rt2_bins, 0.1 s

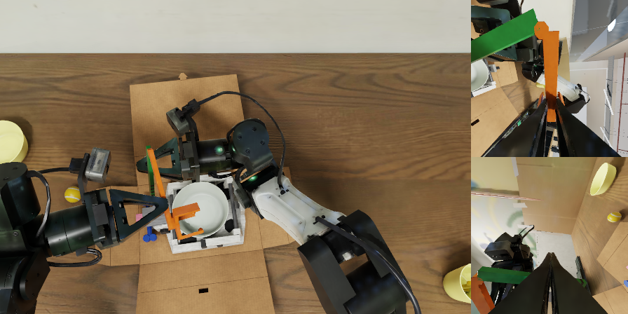R 369 159 226, -19 98 8, 7 10 -99, 0. L 279 112 304, 33 -92 -22, -5 -25 97, 13. Camera 151 3 818, 37 0 -93, 1 -100 0

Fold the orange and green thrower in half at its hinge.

0 123 125 131 129 128 129 255 128 128 128 128 128 128 255
